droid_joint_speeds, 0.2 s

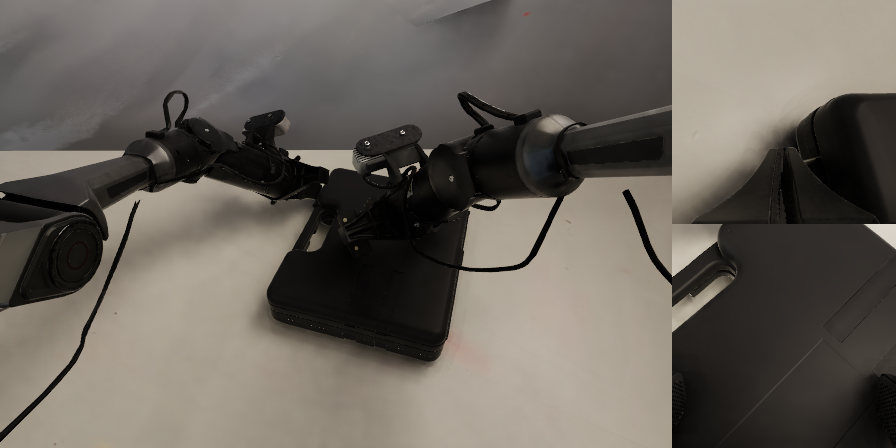R joints 25 122 -77 -1 15 0, 462 -67 69, 53 26 -81, 44 -90 0, 100. L joints -14 156 -129 -53 39 39, 593 33 26, 44 -61 -65, -46 -78 42, 0. Camera 12 -11 492, 73 1 -68, 0 -100 -2

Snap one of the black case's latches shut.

[0.00, 0.01, 0.00, 0.00, -0.01, 0.00, 0.00, -0.02, 0.00, 0.01, 0.00, -0.03, -0.01, 1.00]
